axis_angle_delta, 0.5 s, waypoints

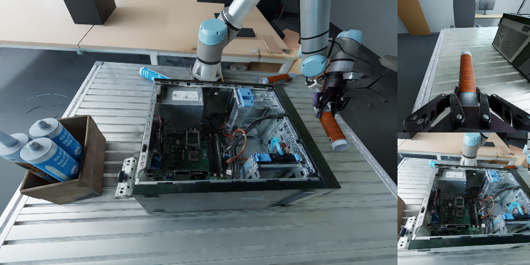R 316 472 49, 66 -11 -75, -15 -99 1, 48. Camera 737 -123 486, -60 11 -80, 5 99 10

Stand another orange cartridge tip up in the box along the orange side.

position: 11.0 -8.3 11.4; rotation: 0.02 -0.02 -1.00 13.9; gripper: 3.6
